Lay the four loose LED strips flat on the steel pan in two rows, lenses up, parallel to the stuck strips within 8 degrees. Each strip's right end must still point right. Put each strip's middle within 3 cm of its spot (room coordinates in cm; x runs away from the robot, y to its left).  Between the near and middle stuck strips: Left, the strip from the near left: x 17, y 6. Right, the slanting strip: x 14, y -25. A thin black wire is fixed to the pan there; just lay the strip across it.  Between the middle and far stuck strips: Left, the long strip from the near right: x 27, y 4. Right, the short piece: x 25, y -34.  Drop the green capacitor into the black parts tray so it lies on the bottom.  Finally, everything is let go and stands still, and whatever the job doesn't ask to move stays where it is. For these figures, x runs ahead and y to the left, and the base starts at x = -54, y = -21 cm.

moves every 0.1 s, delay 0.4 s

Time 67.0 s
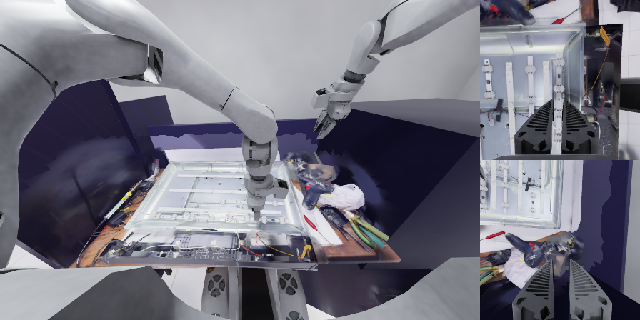C529 R592554404500590544500456590038e616469285 L515621343499599517493517402024e463473313 E500530

hold
L499504500
L499508501
L498511501
L500511502
L502509503
L502507503
L502505502
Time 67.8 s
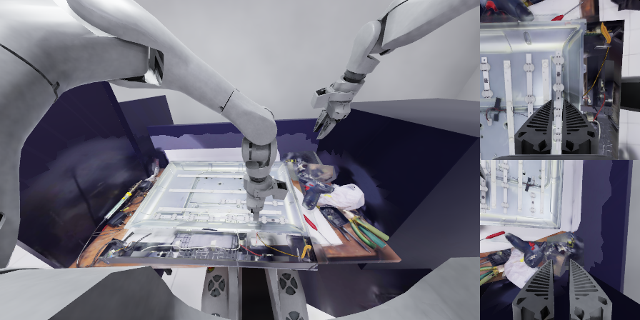C529 R591554404500590544500456590038e616469285 L513622343498599517493517402024e463474313 E500530

L502504502
L502503502
L502503502
L502502502
L502502502
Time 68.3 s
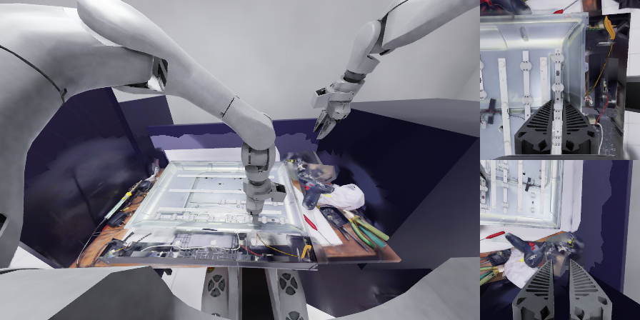C529 R591554404500590544500456590038e616469285 L513625343498599517493516402024e464476315 E500530

L502503502
L502503502
L500500500
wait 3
L501502501
L501503501
L501502501
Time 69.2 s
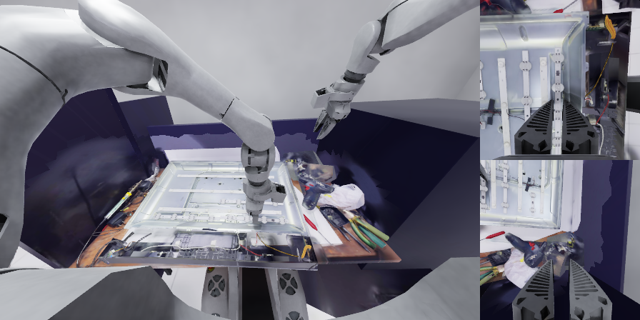C529 R591554404500590544500456590038e616469285 L513626344498599517493517402024e464476315 E500530

L501502501
L501502501
L501502501
hold
hold
hold
hold
L500502501
L501503503
L501502502
L501502501
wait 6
L501501500500500500495
L501501500500500500495
L501501500500500500495
L501501500500500500493
L500501500500500500495
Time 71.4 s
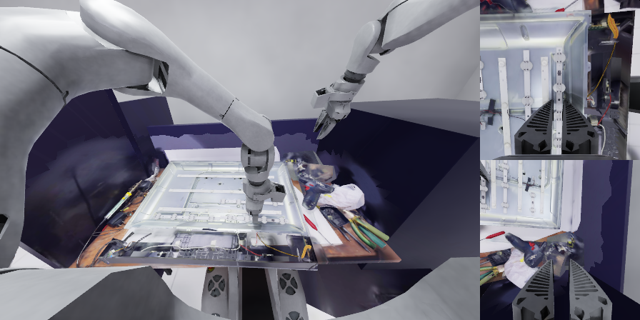C529 R591554404500590544500456590038e616469285 L513626345499599517493517402024e464477315 E500530

L500501500500500500494
L500501500500500500495
L500501500500500500495
L500501501500500500507
hold
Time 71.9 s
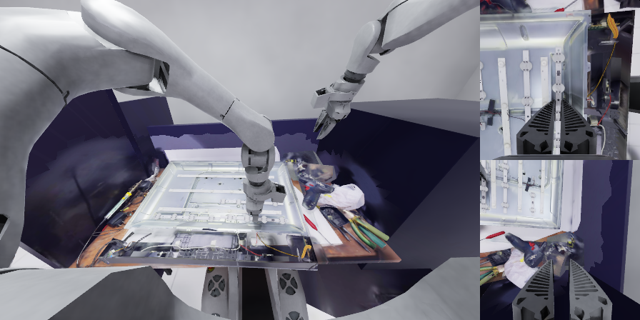C529 R591554404500590544500456590038e616469285 L513626344499599517493517402014e464477315 E500530

hold
hold
hold
L500494499
L500487498
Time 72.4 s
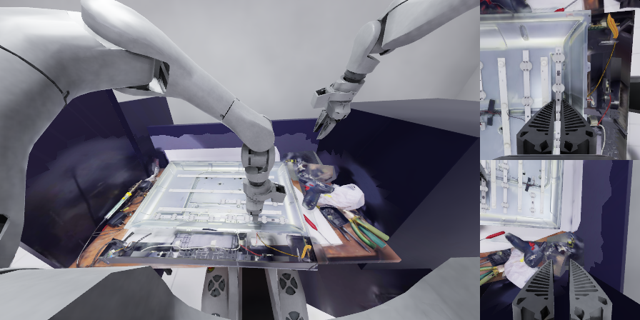C529 R591554404500590544500456590038e616469285 L513626344499599517493517402013e464476314 E500530

L501476496
L500470495
L499480498
L498493500
L498499499
L498499499
L499499499
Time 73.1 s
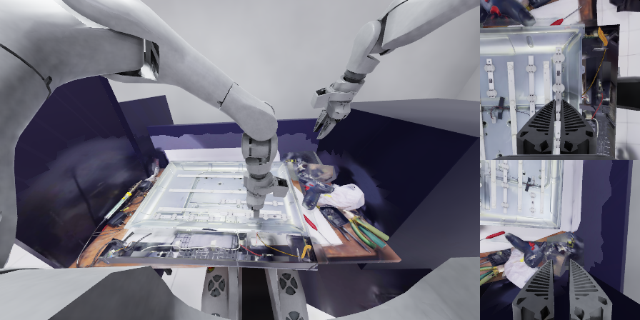C529 R591554404500590544500456590038e616469285 L514617343499598517493517402013e462471312 E500530

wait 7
L500499502e499500501
L503498509500499498500e495501502
L506496521501499495500e489502503
L507495530501499493500e484503504
L506493538501498492500e480505506
L503491545501498491500e476507506
L496490549502499491500e472508506
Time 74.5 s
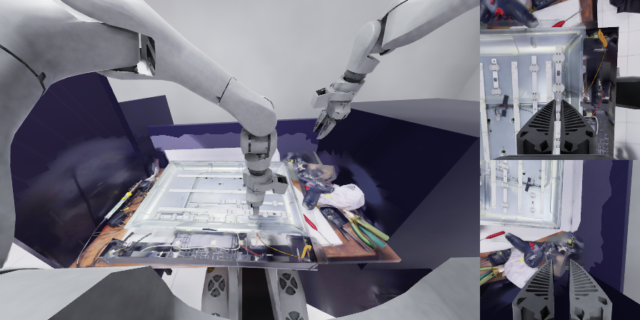C529 R591554404500590544500456590038e616469285 L514616346501598518493518402013e459471312 E500530

L487489552502499492500e469509505
L477489553502499493500e467510504
L466491552502499495500e466512503
L456493547502500497500e465513501
L444497543501500500500e465514500
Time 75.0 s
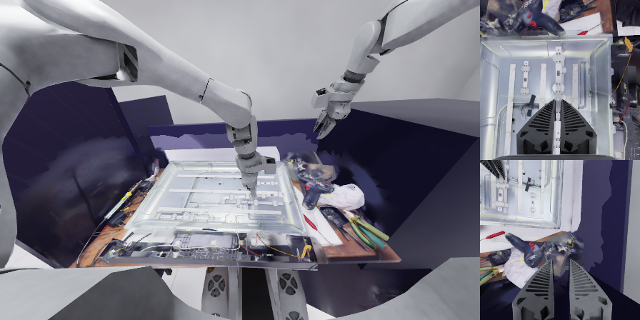C530 R590559406501590544501456590038e614474288 L512615372514597521496521402013e445478318 E500530

L435501536500499502500e466515498
L428506527499499503500e467515497
L424509519498499505500e469514495
L423509512498499506500e472514494
L427511505497499507500e475513494
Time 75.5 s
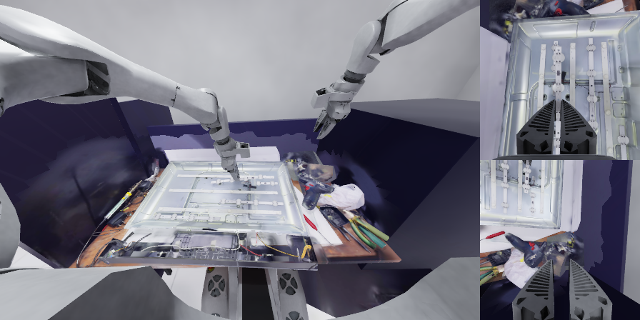C530 R590559406501590544501456590038e614474288 L487611396515596524496525403013e429483318 E500530

L433511500496499507500e479512494
L444511496496499505500e483510495
L458509495497499504500e487507495
L475505496499500503500e492504497
L490504498e496502499
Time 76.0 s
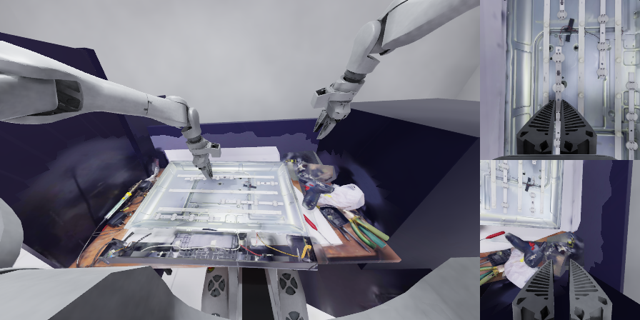C530 R590559406501590544501456590038e614474288 L453615401505598520494521402013e417489315 E500530

L497503499
hold
hold
hold
hold
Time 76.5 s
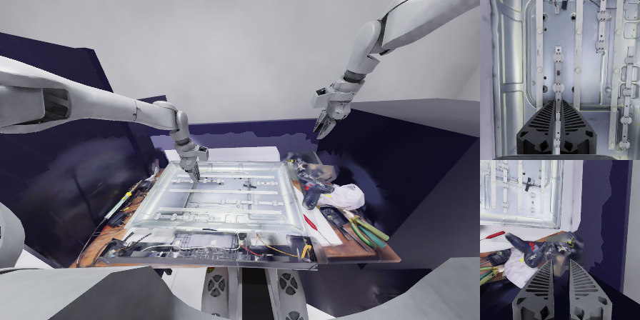C530 R590559406501590544501456590038e614474288 L438617400500598517495517402013e412492314 E500530

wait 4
L501504502
L502509503
L502506503500501500514
L502501502500501500511
L501499502500500500506
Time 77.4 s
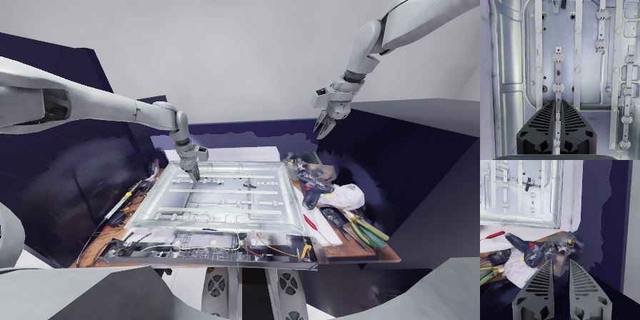C530 R590559406501590544501456590038e614474288 L438618400499599517494517402013e412492314 E500530

hold
hold
L502499500
L502492499
L501485498
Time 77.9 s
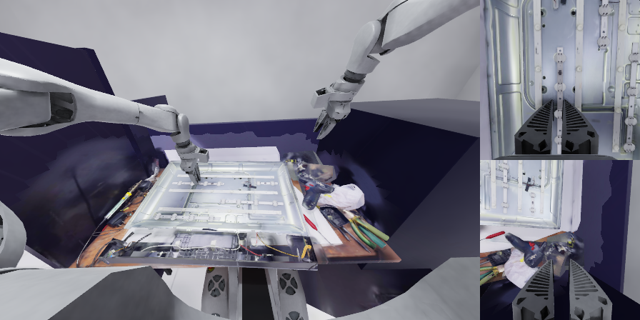C530 R590559406501590544501456590038e614474288 L438620400499599517494517402023e413493315 E500530

L501474497
L500467495
L499477498
L498491500
L498499499
L499499499
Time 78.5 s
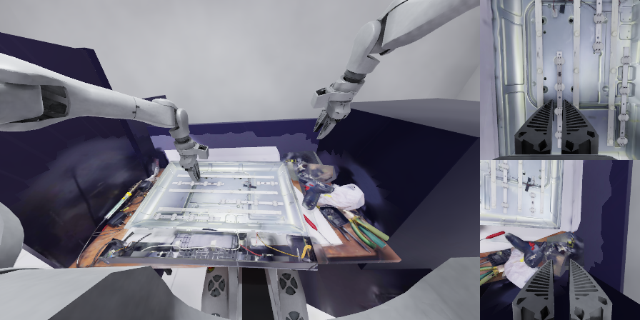C530 R590559406501590544501456590038e614474288 L439612399499599517493517402023e412490313 E500530

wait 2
L502501498e499499499
L510504491501500499500e498497497
L521509482502500497500e496494493
L527512471502499497500e495491491
L528514461501499498500e494490489
L524516450e493489488
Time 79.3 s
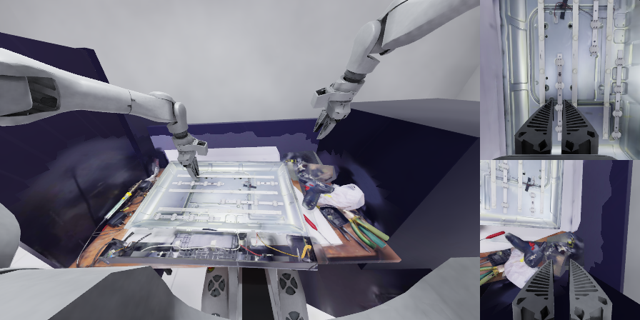C530 R590559406501590544501456590038e614474288 L441611397500598517493517402023e411487311 E500530

L518517442e492489486
L511515438e492489485
L504512438500500502500e493490486
L500508445499500504500e495492489
L497506456499501504500e496495492
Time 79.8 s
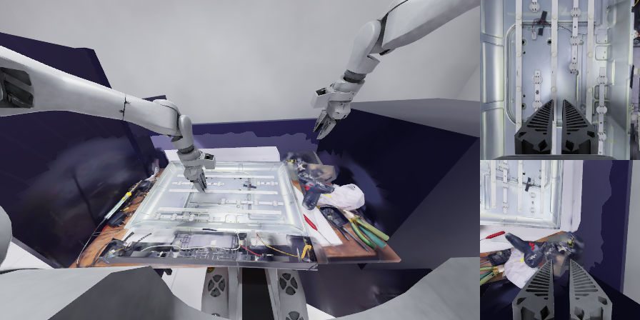C530 R590559406501590544501456590038e614474288 L453620375503598518495518402023e409483306 E500530

L496504472e497497494
L498500489e498498496
L499499498
L499499500
hold
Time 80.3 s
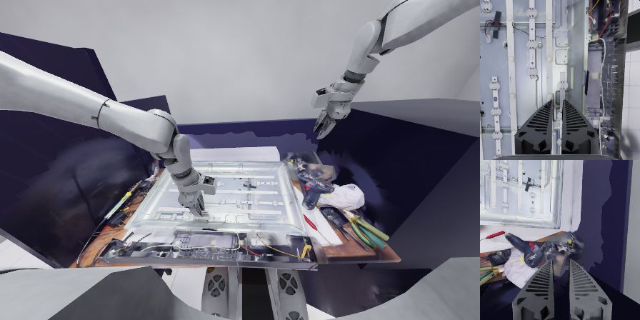C530 R590559406501590544501456590038e614474288 L453625350499599517493517402023e406480302 E500530

hold
L499503501
L499507502
L499510503
L500510504
L501508504
L502506503
L502504502
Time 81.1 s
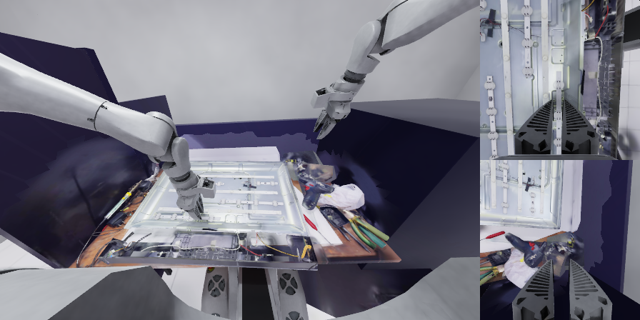C530 R590559406501590544501456590038e614474288 L453626350499599517494517402023e406480302 E500530

L502503502
L502502503
L502501503
L502501502
L502501502
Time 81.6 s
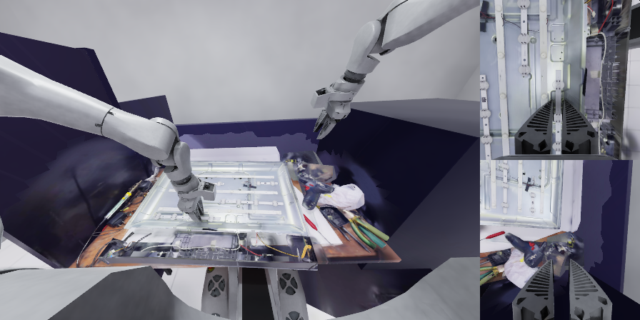C530 R590559406501590544501456590038e614474288 L453629350498599517494516402023e407482304 E500530

L502502502
L501502501
L500500500
hold
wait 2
L501501500
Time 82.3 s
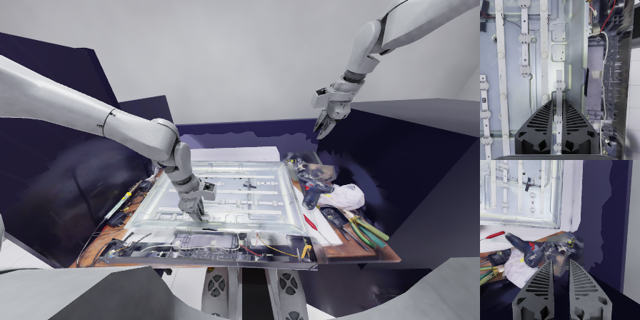C530 R590559406501590544501456590038e614474288 L453630351499599517494517402023e407483304 E500530

L501503500
L500502500
hold
L500500500 B500500500
hold
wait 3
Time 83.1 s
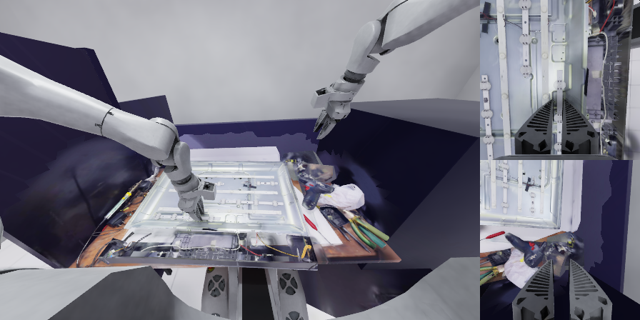C530 R590559406501590544501456590038e614474288 L453629351499598517493517402023e407482304 E500530

hold
L500501501
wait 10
L500501500
L500501501
hold
hold
hold
hold
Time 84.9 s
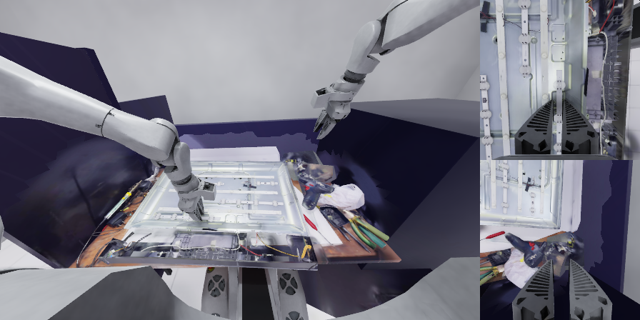C530 R590559406501590544501456590038e614474288 L453630351499599517493517402023e406483304 E500530

L500501500
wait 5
L500501500500500500495
L500501500500500500495
L500500500500500500493
L500500500500500500493
L500500500500500500494
L500500500500500500495
L500500500500500500495
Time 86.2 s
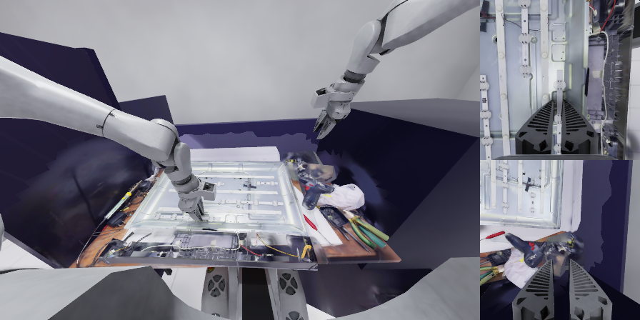C530 R590559406501590544501456590038e614474288 L453630352499599517493517402015e407483304 E500530

L500500500500500500495
L500500500500500500507
hold
hold
hold
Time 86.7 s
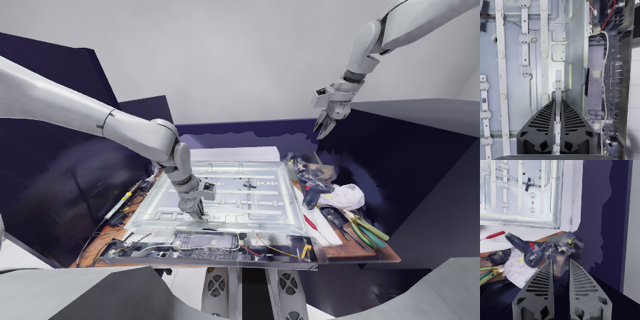C530 R590559406501590544501456590038e614474288 L453630352499599517493517402013e407483304 E500530

L500493499
L500487497
L500477495
L499470494
L498480497
L498493499
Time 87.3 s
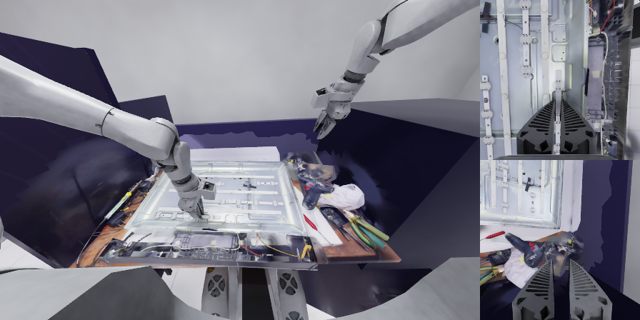C530 R590559406501590544501456590038e614474288 L453628351499598518493517402013e406481303 E500530

L498499498
L498500497
L498500497
L498500498
L498500498
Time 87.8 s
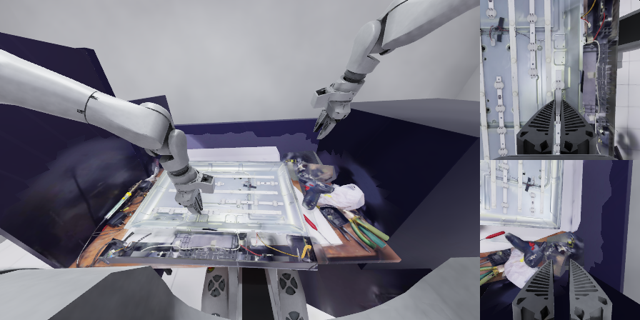C530 R590559406501590544501456590038e614474288 L453620350499598518493518402013e405477298 E500530

L498500498
L498500498
L498500498
L498500498
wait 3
L501501508e501503504
L503501531500500499500e502511512
L501502555e503521520
L497506560e503527524
L491510549e503528522
L491510530498499501500e502521515
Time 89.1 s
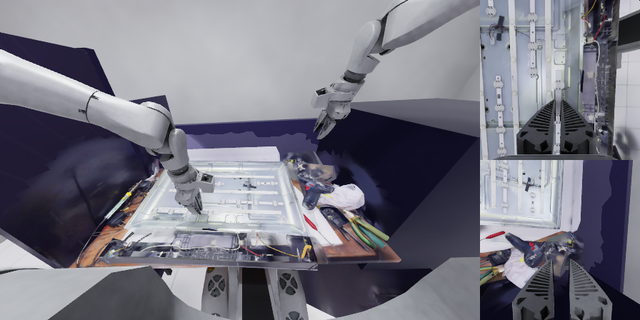C530 R590559406501590544501456590038e614474288 L453620356499598518493518402013e405480300 E500530

L496507511e501511508
L499505501
hold
L500500502
L500500502
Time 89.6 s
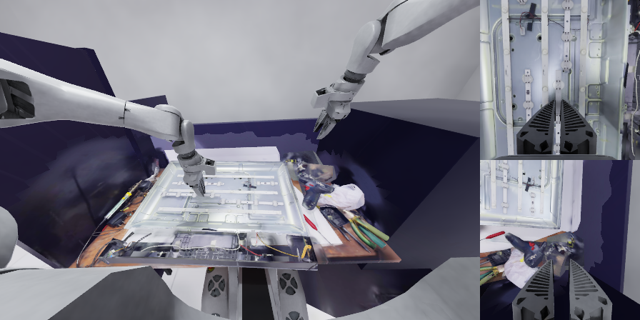C530 R590559406501590544501456590038e614474288 L450621376499599517494517402013e406488307 E500530

L500500502
L500499502
L500499502
L500499502
L500499502
L500499502
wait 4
L501504502
L501508504
L501507503500500500514
L501503501500501500511
L501501501500501500506
